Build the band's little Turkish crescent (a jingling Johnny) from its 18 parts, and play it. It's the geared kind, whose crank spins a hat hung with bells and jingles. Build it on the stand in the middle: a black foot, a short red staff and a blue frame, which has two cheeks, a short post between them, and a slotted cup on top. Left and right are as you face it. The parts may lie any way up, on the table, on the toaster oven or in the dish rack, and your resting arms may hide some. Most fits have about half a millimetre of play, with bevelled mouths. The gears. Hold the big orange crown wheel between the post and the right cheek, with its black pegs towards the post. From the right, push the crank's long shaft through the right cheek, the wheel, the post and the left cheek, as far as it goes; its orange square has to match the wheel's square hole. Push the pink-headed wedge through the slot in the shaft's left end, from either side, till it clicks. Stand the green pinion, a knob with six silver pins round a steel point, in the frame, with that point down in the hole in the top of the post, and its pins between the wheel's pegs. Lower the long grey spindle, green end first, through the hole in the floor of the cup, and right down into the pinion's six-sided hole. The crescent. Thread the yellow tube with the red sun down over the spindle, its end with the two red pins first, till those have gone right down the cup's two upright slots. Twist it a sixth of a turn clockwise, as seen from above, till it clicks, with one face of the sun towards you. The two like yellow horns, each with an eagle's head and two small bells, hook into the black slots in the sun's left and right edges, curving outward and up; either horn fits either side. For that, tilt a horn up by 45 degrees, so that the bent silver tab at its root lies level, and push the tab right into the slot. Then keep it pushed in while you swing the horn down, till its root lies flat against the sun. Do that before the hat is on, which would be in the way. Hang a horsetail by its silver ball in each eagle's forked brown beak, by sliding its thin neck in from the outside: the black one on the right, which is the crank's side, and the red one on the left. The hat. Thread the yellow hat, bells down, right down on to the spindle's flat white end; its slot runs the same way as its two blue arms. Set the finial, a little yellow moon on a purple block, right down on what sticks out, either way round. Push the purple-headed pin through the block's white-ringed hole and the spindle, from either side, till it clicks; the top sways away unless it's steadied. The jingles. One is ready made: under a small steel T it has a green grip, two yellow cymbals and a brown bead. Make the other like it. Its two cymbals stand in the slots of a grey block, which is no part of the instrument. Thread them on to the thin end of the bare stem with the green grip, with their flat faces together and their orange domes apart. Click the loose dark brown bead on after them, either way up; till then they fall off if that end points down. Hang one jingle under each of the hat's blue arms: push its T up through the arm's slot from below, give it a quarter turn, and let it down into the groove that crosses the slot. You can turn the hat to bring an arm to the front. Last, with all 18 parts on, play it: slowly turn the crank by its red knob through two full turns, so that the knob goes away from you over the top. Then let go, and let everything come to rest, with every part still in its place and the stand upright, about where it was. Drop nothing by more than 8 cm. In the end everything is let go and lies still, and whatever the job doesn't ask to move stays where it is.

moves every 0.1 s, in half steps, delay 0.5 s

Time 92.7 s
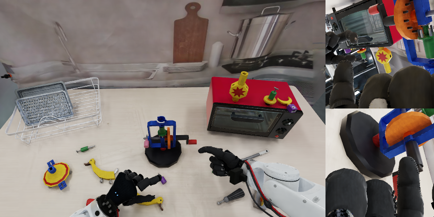C547 R534641332421460547525410465024e613591233 L490653305575562525535432564048e401599235

R511504499509494489500
R521506499519486479500
R527508501523484475500
R528508500523484475500
R527508498521484476505
R527510498521484476505
R526510500521484476500
R527510498523484475500
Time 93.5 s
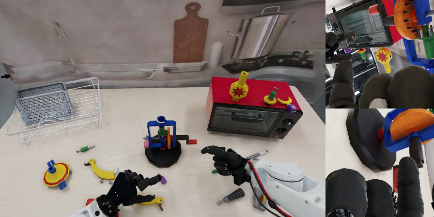C547 R537642331415464538519411458024e615589234 L490653305575562525535432564048e401599235

R527510498523484475500
R525512497521484476500
R525512497521484476500
R528514497521484476500
R528514497521484476500
